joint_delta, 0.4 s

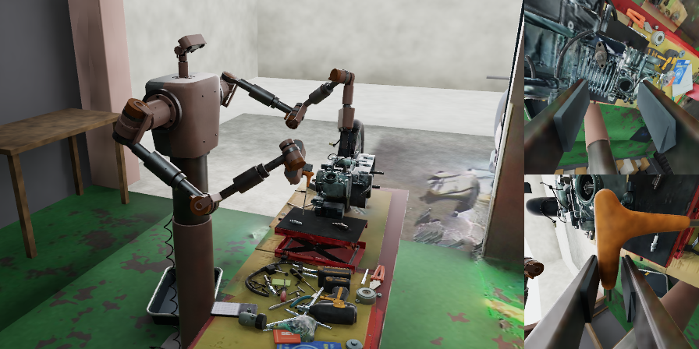R joints 148 -87 -110 -69 72 97 38, 499 -26 434, -4 79 -61, -1 -61 -79, 18. L joints -153 -82 121 -73 -54 112 -62, 611 253 475, 2 -31 -95, 35 -89 30, 41. Camera 935 -1683 1049, -32 88 -34, 94 34 0

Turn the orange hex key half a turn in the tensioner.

R500500500500500500500489 L520489495544545479524499
